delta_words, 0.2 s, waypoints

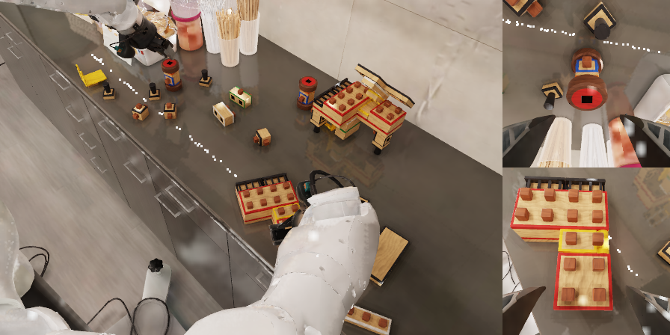R 97 727 425, -12 87 49, 97 0 25, 74. L -251 676 954, 28 87 41, -83 0 56, 63. Camera 807, 0 78 63, 100 0 0

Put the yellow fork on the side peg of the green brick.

R right 0 tipaway 0 open 1 L down 1 near 2 tipaway 0 open 1
